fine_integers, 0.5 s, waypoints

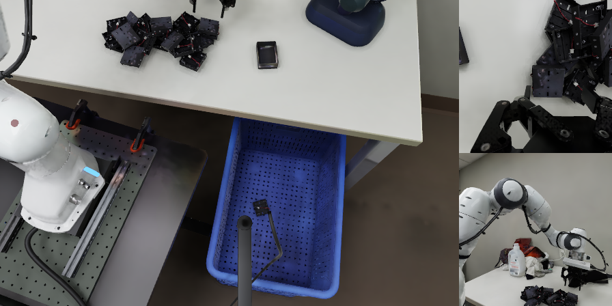R 548 -195 90, -16 12 -98, -19 97 15, 78. Camera -152 -481 831, 37 12 -92, 30 -95 0
54796,-19543,9020,3081,-29735,-2038,7785

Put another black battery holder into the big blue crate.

55026,-19414,4599,3129,-29805,-1988,7760
